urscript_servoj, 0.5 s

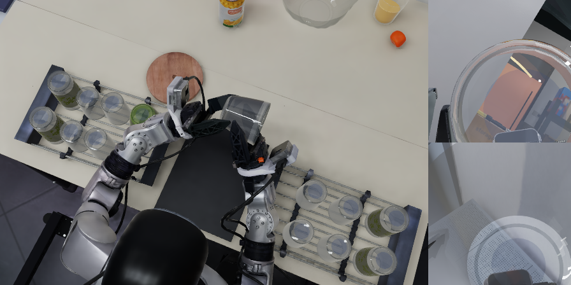R joints -21 -1 10 -14 73 12 25, 320 -8 268, 56 49 67, 77 -2 -64, 70. L joints -34 24 -7 -3 -83 27 -37, 324 13 272, 33 -76 56, -85 3 53, 78. Camera 41 -69 1020, 27 11 -95, 38 -93 0
servoj([-0.3656, -0.0197, 0.1688, -0.2363, 1.2711, 0.2021, 0.4372]) # right
rq_move(39) # right
servoj([-0.5987, 0.4234, -0.1145, -0.0446, -1.4554, 0.4638, -0.6425]) # left
rq_move(13) # left

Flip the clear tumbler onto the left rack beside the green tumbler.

servoj([-0.3651, -0.0194, 0.1688, -0.2364, 1.2711, 0.1995, 0.4359]) # right
rq_move(147) # right
servoj([-0.6017, 0.4205, -0.1185, -0.0430, -1.4520, 0.4603, -0.6398]) # left
rq_move(202) # left
